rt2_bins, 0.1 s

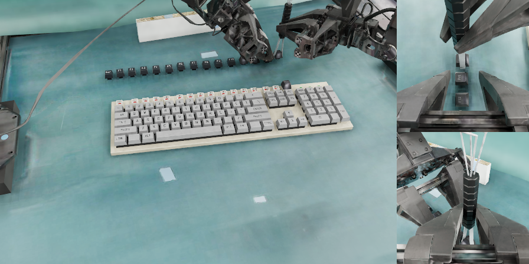R 149 -157 95, 77 63 -13, 63 -77 -1, 11. L 146 -130 33, -7 -73 -68, -100 9 1, 32. Camera -447 179 487, 65 -17 -74, -24 -97 1

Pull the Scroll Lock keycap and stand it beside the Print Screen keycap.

0 128 128 128 128 128 128 255 128 128 128 128 128 128 123
